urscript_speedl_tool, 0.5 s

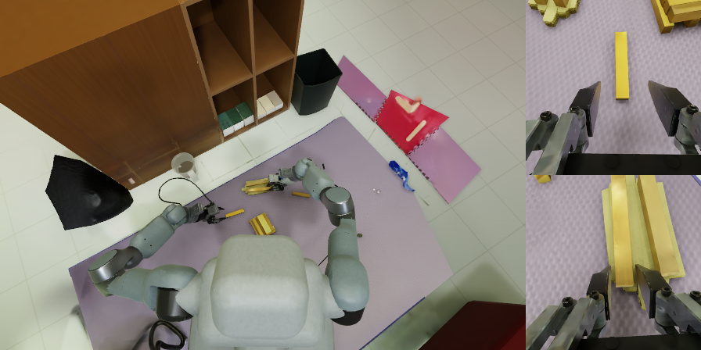R 16 1473 476, -57 82 -5, -10 -1 99, 25. L -209 1437 328, 61 77 20, 32 0 -95, 46. Camera 1505, -1 94 35, 100 1 0

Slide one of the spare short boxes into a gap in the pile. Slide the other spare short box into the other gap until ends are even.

speedl(in_tool([-0.006, -0.005, -0.073, -0.01, 0.00, 0.02]), a=5) # right
rq_move(191) # right
speedl(in_tool([0.000, 0.000, 0.000, 0.00, 0.00, 0.00]), a=5) # left
rq_move(141) # left
